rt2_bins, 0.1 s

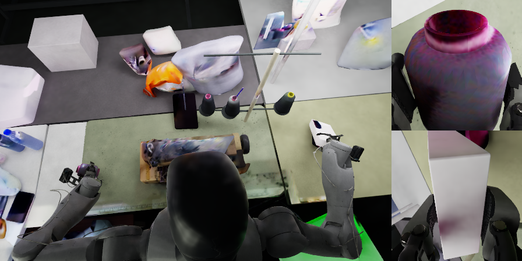R 350 -668 210, 42 -44 -79, -72 37 -59, 44. L 369 577 76, 58 38 -72, 79 -50 37, 87. Camera 46 8 1277, 38 -3 -92, -10 -100 -1

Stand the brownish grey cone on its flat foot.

0 119 134 128 129 128 126 255 123 127 128 141 122 122 157
